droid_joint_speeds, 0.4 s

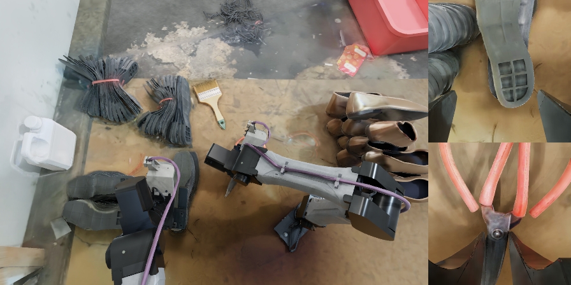R joints 25 85 53 -53 25 84, 244 -163 52, 23 -36 -91, -86 -51 -2, 23. L joints -24 82 73 -54 10 18, 282 84 162, 34 -34 -88, -70 -71 1, 77. Camera 167 13 821, 25 -21 -95, -64 -77 0

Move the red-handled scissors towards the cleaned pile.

[0.02, 0.00, -0.17, 0.28, -0.02, -0.23, 1.00, 0.00, 0.00, 0.00, 0.00, 0.00, 0.00, 0.12]
